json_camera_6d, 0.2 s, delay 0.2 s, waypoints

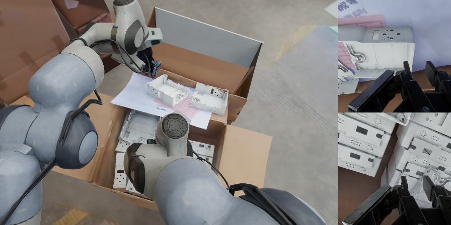R -20 124 955, -10 26 96, -98 14 -14, 30. L -80 -163 1032, 17 53 83, -80 -42 42, 31. Camera 1148, 0 -42 -91
{"right": {"position": [-0.020, 0.124, 0.955], "rotation": [0.170, 0.954, -0.245, -0.980, 0.138, -0.143], "gripper": 0.030}, "left": {"position": [-0.080, -0.163, 1.032], "rotation": [-0.571, 0.741, -0.353, -0.804, -0.418, 0.423], "gripper": 0.031}}

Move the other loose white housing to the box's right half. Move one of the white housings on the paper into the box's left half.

{"right": {"position": [-0.040, 0.102, 0.964], "rotation": [-0.034, 0.954, -0.299, -0.999, -0.040, -0.014], "gripper": 0.030}, "left": {"position": [-0.080, -0.163, 1.031], "rotation": [-0.571, 0.744, -0.348, -0.804, -0.422, 0.419], "gripper": 0.030}}
